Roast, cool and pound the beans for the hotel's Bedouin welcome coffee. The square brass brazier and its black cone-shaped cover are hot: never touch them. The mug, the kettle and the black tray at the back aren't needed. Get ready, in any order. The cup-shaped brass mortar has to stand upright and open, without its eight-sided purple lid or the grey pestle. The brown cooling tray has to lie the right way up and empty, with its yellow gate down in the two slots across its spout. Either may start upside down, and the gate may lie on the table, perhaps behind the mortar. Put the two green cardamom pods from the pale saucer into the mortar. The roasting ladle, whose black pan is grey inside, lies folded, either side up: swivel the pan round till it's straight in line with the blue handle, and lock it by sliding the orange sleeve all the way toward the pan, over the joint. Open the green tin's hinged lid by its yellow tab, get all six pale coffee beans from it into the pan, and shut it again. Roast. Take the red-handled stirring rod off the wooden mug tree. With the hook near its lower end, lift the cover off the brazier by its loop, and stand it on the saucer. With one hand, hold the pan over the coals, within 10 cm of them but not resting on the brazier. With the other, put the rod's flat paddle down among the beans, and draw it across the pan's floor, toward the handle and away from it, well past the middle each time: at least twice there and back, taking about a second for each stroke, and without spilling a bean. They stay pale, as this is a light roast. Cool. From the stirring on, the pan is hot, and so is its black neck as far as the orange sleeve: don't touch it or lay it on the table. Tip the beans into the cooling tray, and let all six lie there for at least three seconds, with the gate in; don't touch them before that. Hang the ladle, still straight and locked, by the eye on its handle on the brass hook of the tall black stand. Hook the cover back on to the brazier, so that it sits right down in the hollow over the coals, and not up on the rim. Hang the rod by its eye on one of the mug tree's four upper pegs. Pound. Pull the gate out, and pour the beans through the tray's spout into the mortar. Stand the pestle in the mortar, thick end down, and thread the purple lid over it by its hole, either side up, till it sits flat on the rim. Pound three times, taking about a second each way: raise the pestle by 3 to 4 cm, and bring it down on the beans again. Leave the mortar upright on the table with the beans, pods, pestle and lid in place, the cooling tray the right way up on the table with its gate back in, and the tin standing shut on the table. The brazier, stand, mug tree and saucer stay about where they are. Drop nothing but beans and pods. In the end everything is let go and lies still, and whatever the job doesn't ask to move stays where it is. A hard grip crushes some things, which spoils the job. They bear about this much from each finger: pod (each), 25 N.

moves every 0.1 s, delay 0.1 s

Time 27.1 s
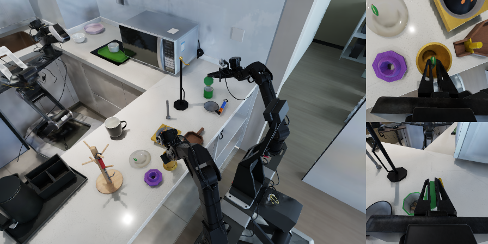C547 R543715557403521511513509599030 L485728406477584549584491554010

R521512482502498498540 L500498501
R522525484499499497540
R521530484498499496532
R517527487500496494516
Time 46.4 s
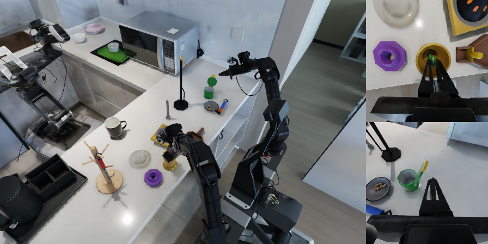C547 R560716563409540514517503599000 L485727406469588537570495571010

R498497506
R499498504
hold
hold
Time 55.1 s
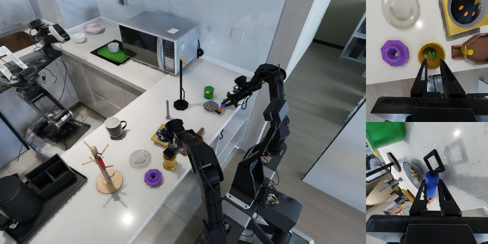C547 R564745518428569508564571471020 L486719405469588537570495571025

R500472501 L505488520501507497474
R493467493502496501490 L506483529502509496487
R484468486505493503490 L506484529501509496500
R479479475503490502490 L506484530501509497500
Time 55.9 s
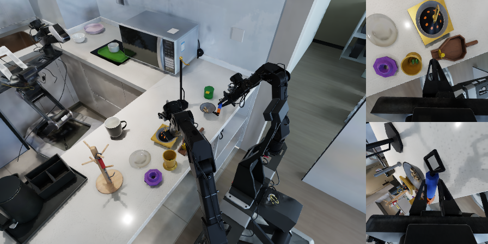C547 R554734503429570496570570484020 L491704423486588545583485553000

R478486471502489502490 L500503509
R478486471502489502490 L500506502
R478486471502489502490 L501504501
R478486471502490502490 L501503501
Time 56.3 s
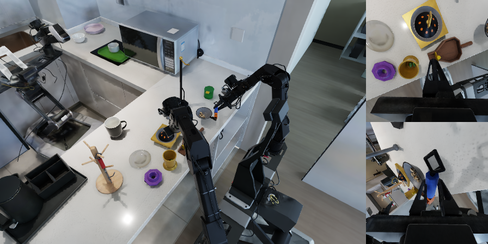C547 R547731491430570486571570495020 L491704426487588545584485553000

R477486471502490502490 L500502501
R477488471502489502490
R477488471502489501490
R478489471502489501490
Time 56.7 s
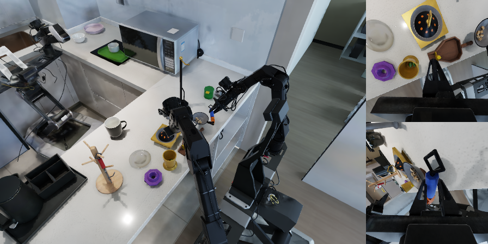C547 R538728479432570477571570506020 L491705426487588545584485552000

R477488471501489502490
R478488471501490502490
R477488471502490502490
R478488470502489502490
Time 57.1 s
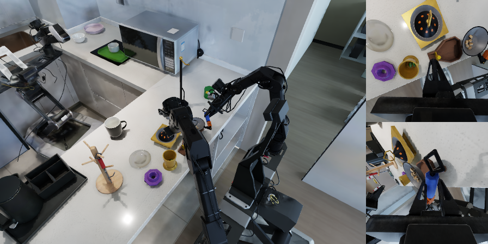C547 R531725468436570469569570517020 L491705426487588545584485552000

R477488470502489502490
R477488471501489501490
R477487471501489502490
R477487471501489502490
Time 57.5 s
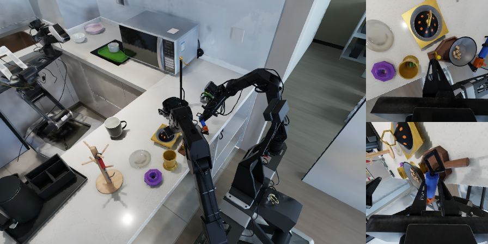C547 R523722456441571461566570528020 L491705426487588545584485552000

R478487470502489502490
R477487470501489502490
R477487470501489502490
R478488472501490502490
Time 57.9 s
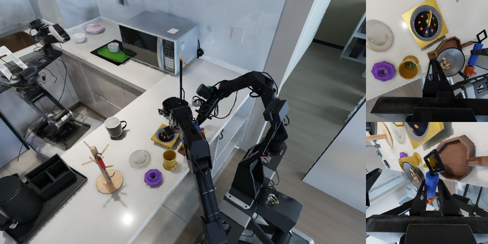C547 R515719445448572454561569538020 L491705426487588545584485552000

R482489476501492502490
R485490481501493503490
R491492490500496502490
R492492492500497502490
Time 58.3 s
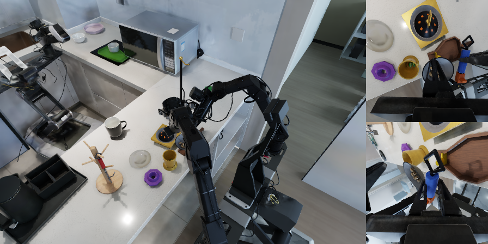C547 R509718437452571450556570545020 L491705426487588545584485552000

R492492492500497502490
R492492490500497502490
R494493492500497502490
R494493493500497502490
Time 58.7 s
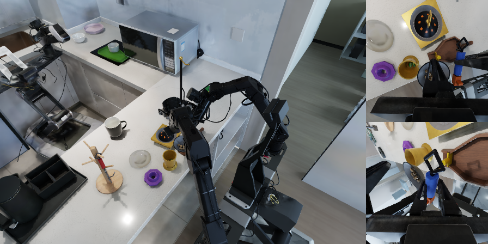C547 R507717434454572448555569547020 L491705426487588545584485552000

R494493494
R495493493500498501490
R495493494500497501490
R496493497
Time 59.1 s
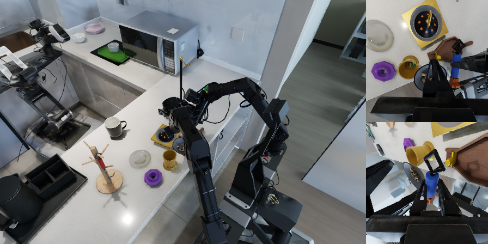C547 R506716431456572447553569549020 L491705426487588545584485552000

R497494499
R499494500
R499494500
R499494500
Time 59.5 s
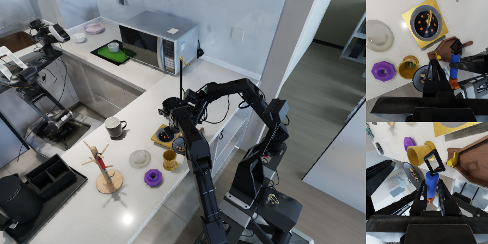C547 R505716431456572447553569549020 L491705426487588545584485552000

R499494500
R500496500
R500497500
R500497500
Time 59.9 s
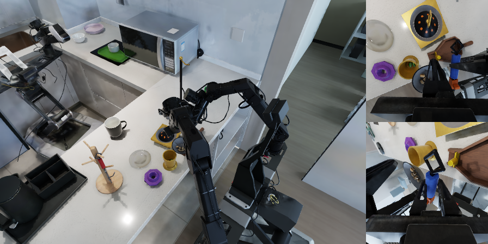C547 R505715431455571446552570549020 L491705426487588545584485552000

hold
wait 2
L499511498501499500500
L497523497502498499500
L500525484
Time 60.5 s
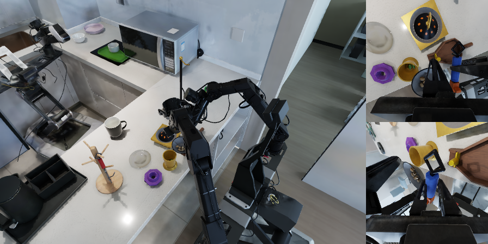C547 R505715431455571446552570549020 L491709427488588547584484552000

L502520476
L502507467
L505501462
R498499501 L510501459
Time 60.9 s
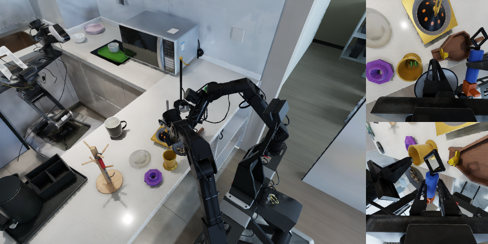C547 R506715430456572446552569549020 L491715417487587547583484553000

R498499502 L513502460
R498499502 L519502462
R498499502 L522502464
L526502467
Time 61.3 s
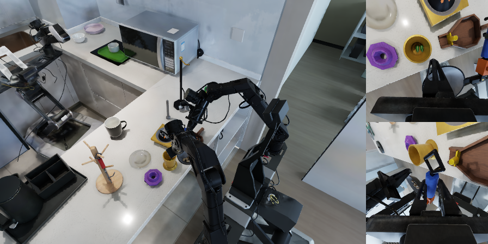C547 R505715430455571446552570550020 L496717403487588546583484554000

L529502470
L532502474
L534501478
L535501484
